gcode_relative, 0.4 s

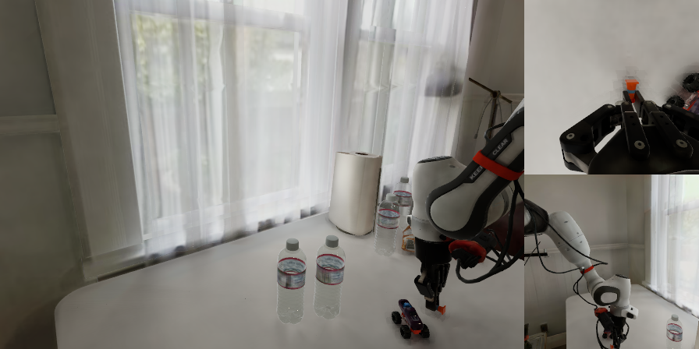R 441 -40 25, -15 0 -99, -5 100 0, 11. Camera 183 643 526, 78 -56 -29, -59 -81 0

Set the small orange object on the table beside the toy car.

G91 G1 X-0.4 Y0.2 Z0.0 A0.0 B0.0 C0.0 S0.1
